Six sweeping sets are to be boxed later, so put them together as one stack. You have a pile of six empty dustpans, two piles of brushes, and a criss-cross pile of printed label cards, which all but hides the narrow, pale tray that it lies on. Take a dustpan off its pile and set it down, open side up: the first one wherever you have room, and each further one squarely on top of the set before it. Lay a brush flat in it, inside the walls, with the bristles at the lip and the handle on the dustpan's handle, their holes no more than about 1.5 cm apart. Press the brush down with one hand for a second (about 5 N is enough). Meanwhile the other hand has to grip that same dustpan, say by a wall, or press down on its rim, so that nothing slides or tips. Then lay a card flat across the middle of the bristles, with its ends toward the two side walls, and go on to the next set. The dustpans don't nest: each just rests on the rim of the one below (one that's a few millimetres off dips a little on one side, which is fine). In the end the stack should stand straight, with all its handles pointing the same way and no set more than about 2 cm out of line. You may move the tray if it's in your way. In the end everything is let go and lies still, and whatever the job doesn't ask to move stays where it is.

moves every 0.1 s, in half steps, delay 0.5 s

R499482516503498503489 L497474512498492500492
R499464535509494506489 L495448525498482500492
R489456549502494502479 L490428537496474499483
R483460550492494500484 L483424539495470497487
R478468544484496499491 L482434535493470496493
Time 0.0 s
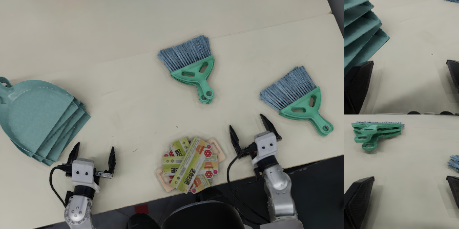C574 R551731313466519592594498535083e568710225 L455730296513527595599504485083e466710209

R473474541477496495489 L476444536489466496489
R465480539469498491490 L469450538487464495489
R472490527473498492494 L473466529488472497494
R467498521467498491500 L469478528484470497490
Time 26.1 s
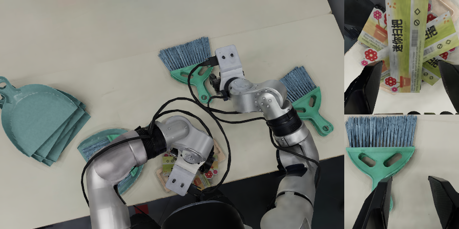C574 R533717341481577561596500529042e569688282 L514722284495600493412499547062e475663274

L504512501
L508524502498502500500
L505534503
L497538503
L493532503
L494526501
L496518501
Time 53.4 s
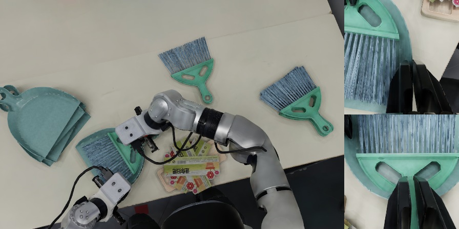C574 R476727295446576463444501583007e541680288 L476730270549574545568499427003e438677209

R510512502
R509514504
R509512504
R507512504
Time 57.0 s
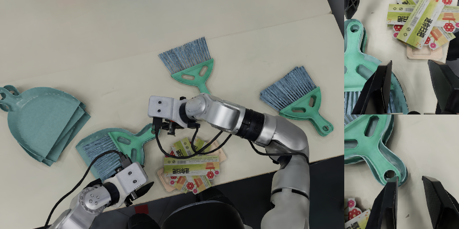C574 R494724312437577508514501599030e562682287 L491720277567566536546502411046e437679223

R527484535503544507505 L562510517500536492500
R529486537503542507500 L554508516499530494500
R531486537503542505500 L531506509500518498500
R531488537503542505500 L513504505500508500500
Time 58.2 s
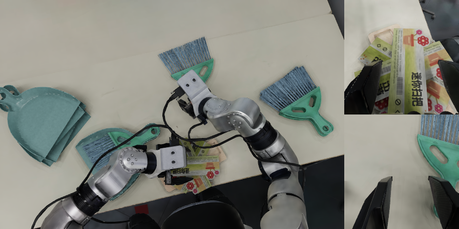C574 R513725330461575553580499560042e561696280 L514723283581558503505498400063e446693246

R511494515501518504500
R504494509501512504500
R502494509501510504500
R504490511503512505500
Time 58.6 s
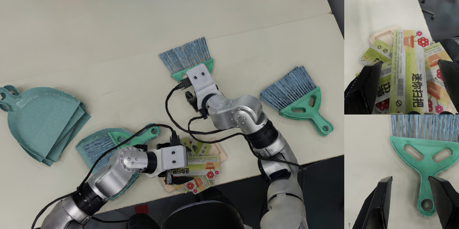C574 R518725334471575560589498545042e561697279 L514723283581558503504499400063e446693246

R505492513503514505500
R506492511503514505500
R501494506502508502500
R497492503
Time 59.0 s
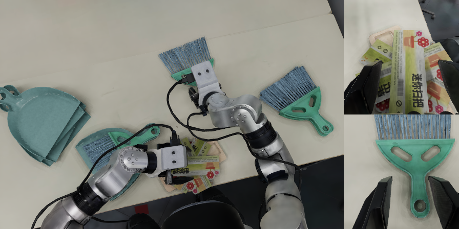C574 R520725336477575562593499536042e560698279 L514723283581558503504499400063e446693246

R495492503
R491490502
R491488502503498505500
R491490502
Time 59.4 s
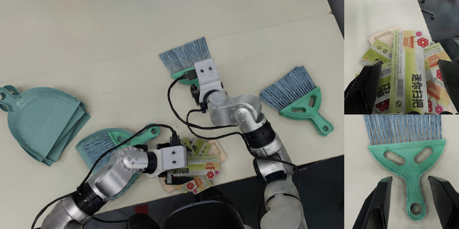C574 R522725337481575564596499529042e559698279 L514722283582558503504499400063e446693246

R494492501
R498496502
hold
hold
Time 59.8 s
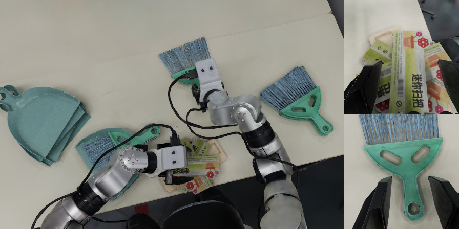C574 R522725337482575564596499528042e559698279 L514722283582558503504499400063e446693246

hold
L502514502500502500500
L503528503500504498500
L502538502
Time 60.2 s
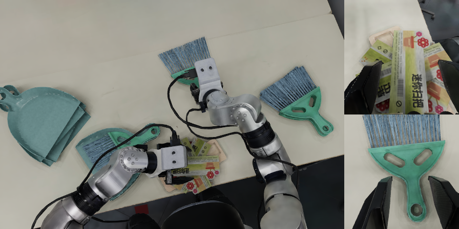C574 R521724337481574564596500529042e559698279 L514722283582558503504499400063e446693246

L500542498
L501534496
L501528496
L501520496
L501516496
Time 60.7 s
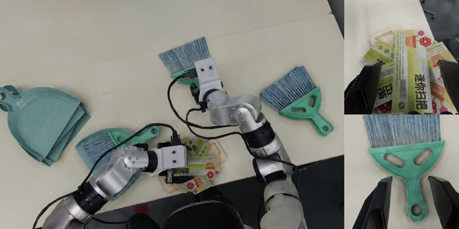C574 R521724337481574564596500529042e559698279 L515725283582557502503500400063e447694246

L501512494
L501510494
L501508494498500502476
L501508494498500502476
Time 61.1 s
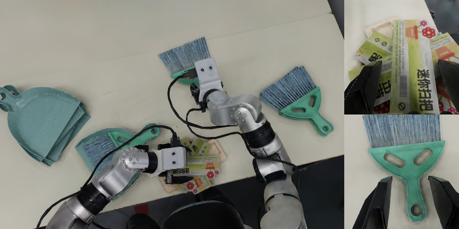C574 R521724337481574564596500529042e559698279 L514730284582557502503500400063e448695245

L499510496498500502486
L499508496498500502494
L499508496498500502494
L499508496496500501494
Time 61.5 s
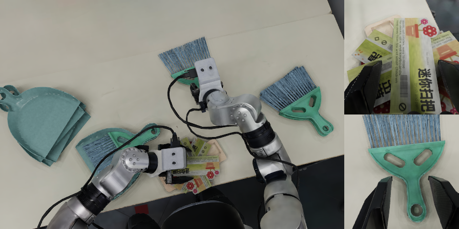C574 R521724337481574564596500529042e559698279 L515730283582557502502501400054e448696245

L499500496496500501504
L499492496
L498468498
L498446498
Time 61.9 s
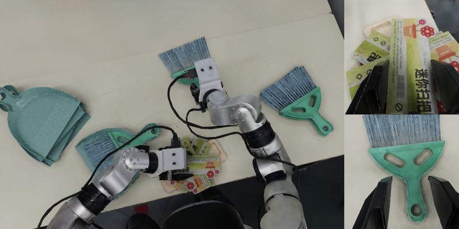C574 R521724337481574564596500529042e559698279 L515730283582557502502501400047e448696245

L502448500
L504468499
L502486500
L502488502
L504490501
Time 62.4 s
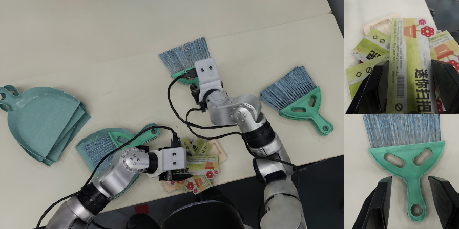C574 R521724337481574564596500529042e559698279 L514727283581559502503499400047e448695246

L503490503
L502492502
L502494500
hold
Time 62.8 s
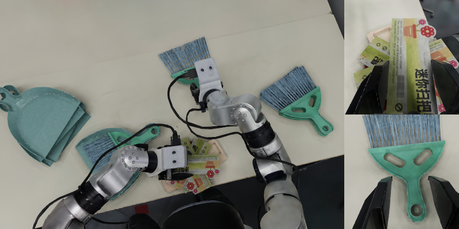C574 R521724337481574564596500529042e559698279 L514724283581559501503498400047e447693246

hold
hold
hold
L483498502502486502500
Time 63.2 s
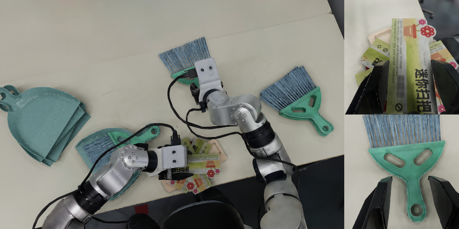C574 R521724337481574564596500529042e559698279 L514723283582558501502499400047e447693246

L466496505501474506500
L449494507498462508500
L449492509499458506500
L446492511497456505500
L448492511499454504500
